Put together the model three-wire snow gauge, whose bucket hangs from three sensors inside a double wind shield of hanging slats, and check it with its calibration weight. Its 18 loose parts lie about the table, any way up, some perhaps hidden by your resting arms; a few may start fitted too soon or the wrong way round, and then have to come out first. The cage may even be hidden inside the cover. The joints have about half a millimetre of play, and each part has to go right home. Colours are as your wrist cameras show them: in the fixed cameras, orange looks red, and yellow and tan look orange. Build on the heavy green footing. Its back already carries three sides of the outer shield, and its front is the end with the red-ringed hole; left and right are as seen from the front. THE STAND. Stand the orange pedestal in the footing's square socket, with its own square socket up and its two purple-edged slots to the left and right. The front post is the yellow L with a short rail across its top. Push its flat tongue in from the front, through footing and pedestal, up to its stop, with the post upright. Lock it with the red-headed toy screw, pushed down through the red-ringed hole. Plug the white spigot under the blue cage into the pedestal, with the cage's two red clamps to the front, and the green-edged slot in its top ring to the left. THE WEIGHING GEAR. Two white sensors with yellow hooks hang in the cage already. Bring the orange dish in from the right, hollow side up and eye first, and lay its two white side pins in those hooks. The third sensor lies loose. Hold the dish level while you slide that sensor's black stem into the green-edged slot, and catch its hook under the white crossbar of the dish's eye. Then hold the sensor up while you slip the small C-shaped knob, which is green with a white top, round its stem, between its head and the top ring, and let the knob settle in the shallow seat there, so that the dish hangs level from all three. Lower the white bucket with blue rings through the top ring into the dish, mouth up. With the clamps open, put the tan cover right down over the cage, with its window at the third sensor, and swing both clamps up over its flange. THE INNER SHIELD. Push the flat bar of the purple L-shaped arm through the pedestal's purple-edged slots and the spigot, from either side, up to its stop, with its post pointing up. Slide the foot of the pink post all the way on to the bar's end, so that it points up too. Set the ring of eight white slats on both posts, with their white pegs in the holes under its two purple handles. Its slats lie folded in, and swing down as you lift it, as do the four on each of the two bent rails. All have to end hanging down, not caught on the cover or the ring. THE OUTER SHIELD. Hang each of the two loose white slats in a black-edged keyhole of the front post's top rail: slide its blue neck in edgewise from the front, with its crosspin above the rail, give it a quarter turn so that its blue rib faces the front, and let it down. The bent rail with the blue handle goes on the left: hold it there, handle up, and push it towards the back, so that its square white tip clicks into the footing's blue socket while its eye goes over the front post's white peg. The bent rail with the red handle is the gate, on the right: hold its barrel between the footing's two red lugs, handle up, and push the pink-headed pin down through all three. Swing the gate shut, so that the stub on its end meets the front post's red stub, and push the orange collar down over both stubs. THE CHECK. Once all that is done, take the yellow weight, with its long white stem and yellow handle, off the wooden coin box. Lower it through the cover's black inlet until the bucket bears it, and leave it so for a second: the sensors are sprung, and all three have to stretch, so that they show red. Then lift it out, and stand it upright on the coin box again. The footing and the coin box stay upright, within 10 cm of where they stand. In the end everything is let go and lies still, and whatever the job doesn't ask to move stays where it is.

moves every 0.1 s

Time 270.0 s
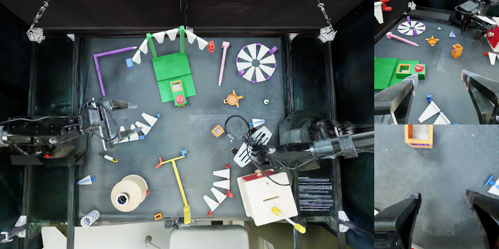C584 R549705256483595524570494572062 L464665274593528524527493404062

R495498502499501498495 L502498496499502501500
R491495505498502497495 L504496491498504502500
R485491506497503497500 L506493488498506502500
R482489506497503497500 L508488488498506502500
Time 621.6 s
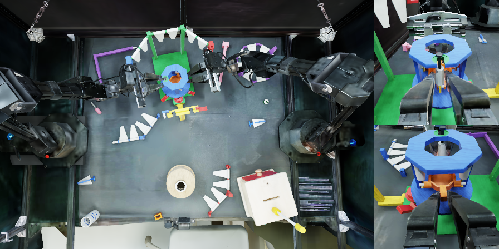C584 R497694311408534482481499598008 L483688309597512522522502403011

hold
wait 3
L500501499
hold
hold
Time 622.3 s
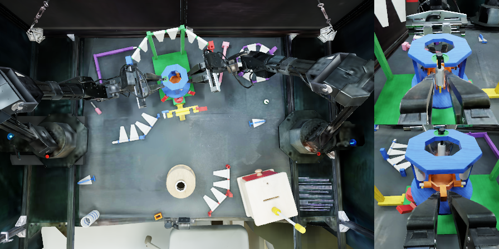C584 R497694311408534482481499598008 L483688309597512522522501403011

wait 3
L500498499
L500496499500501500490
L499495500
L499492501
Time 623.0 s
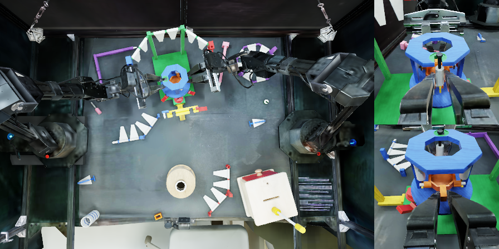C584 R497694311408534482481499598008 L483688308597513521521501402011

L500492501
L499493502
L499494502
L500494502
L499494503
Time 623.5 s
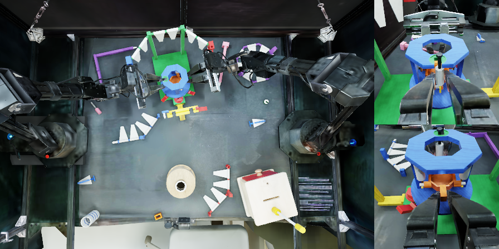C584 R497694311408534482481499598008 L483688308597513521521501402011

L499494502
L499496502
L499498502
L499499502
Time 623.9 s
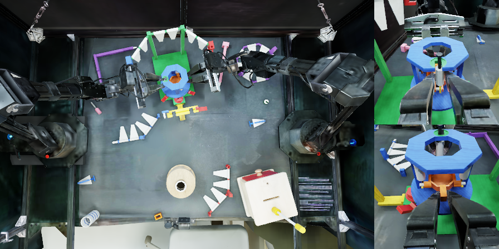C584 R497694311408534482481499598008 L483686309597512521521501402011

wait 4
R500500500500500500514
R500500500500500500514
R500500500500500500510
hold
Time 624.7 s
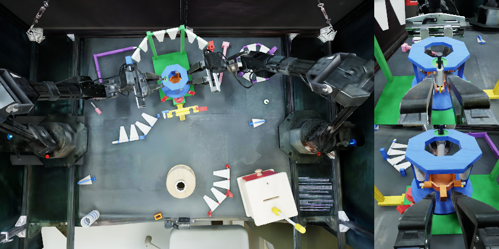C584 R497694311408534482481499598021 L483686309597512521521501402011

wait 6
R506498501
R511496502
R515494503
R518491506
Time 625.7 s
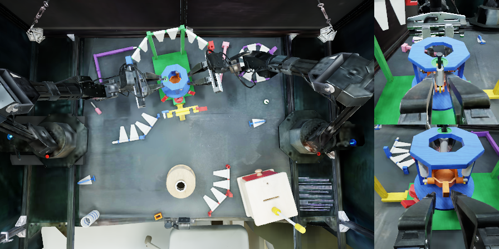C584 R500693311408535481479499598021 L483686309597512521521501402011

R518491506
R517491507501503500500
R517491509502504499500
R517492510502505499500
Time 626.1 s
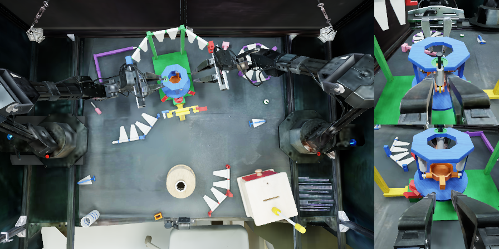C584 R505691313408535484482498598021 L483686309597512521521501402011

R517492510503505499500
R517493510503506498500
R515494509502505498500
R514495510503507498506
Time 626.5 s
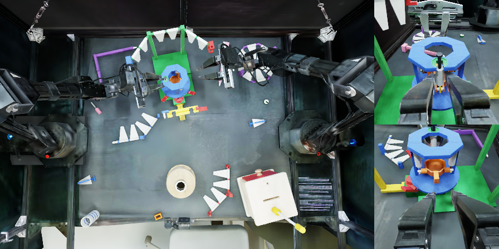C584 R509689315408537489486495599021 L483686309597512521521501402011

R514494512504509497506
R514494514505510496500
R514494515505511496500
R516496513504511496500
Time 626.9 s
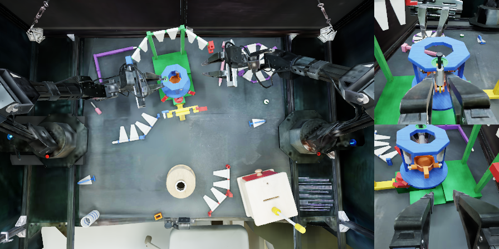C584 R513687319409541502498490599026 L483686309597512521521501402011

R517495513504511496500
R518496513504510496500
R518497513504510496500
R515498510503508497500
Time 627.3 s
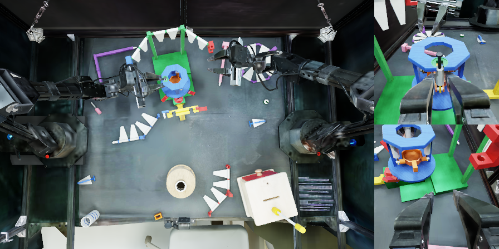C584 R517685322411544513507485599026 L483686309597512521521501402011

R515498510502509497506
R516499510502510496506
R518500511502510496500
R518501511502510496500
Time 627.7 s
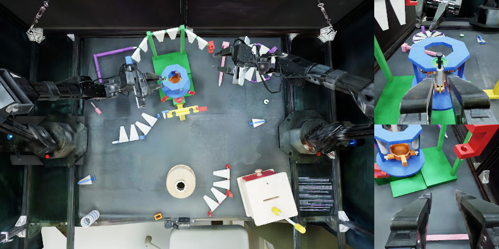C584 R522685326415547524517481597031 L483686309597512521521501402011

R516501510502509496500
R516501511502509496500
R517502511502509495500
R517502511501509495500
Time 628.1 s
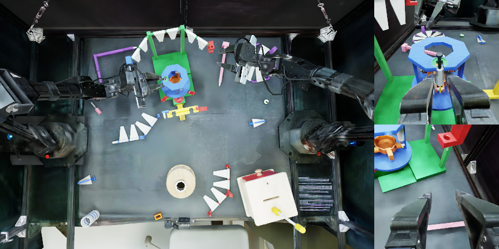C584 R526685329420550533525478594031 L483686309597512521521501402011

R518503511501510495500
R515503509501509496500
R515504510501509496500
R515505510500509495500
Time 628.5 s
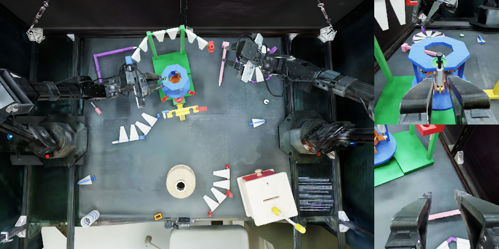C584 R531685333426553542533474591031 L483686309597512521521501402011

R515506509500509495500
R516507510500509495500
R513505508500508496500
R513506506499508495500
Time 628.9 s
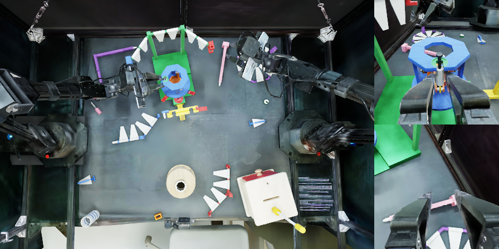C584 R536686337434556550541471587031 L483686309597512521521501402011

R514507504498508494500
R515508504498508494500
R515508504498508494500
R513507503498506495500
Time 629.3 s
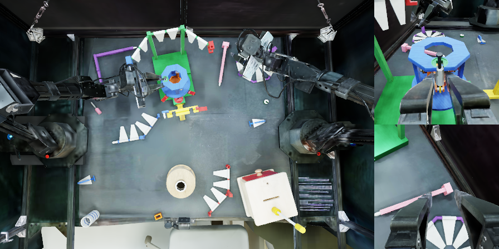C584 R542689339444561556548470582031 L483686309597512521521501402011

R513507500497506495500
R514508499497506494500
R516509499497507493500
R516509499497507493500
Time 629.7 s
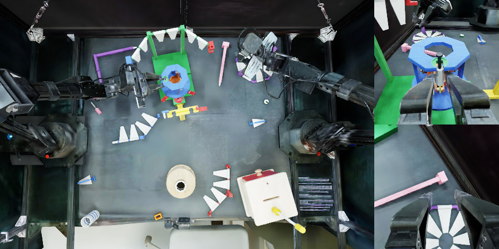C584 R547691340453567558552468579031 L483686309597512521521501402011

R514508499497507495500
R513508497497506495500
R514508495496506494500
R515509494495506493500
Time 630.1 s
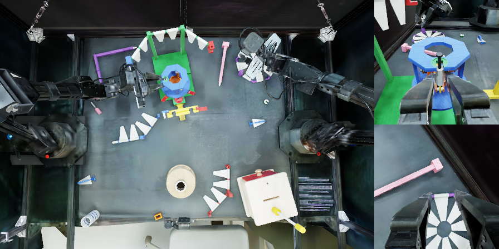C584 R552693340462572559557468576031 L483686309597512521521501402011

R515510493495506493500
R514509494495506494500
R513507493495505494500
R513508491494504494500
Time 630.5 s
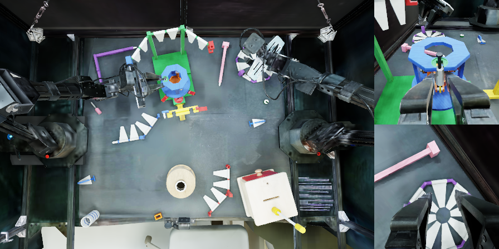C584 R556695339471577557559468574031 L483686309597512521521501402011

R513508490494504495500
R513508489494505495500
R513508490494505494500
R513508488494504494500
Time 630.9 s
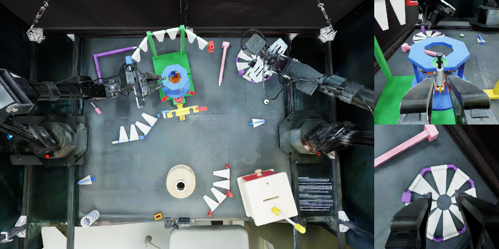C584 R561698335480583553562469572031 L483686309597512521521501402011

R512507487493503494500
R512507486493503494500
R512508486493503494500
R511507486493503495500
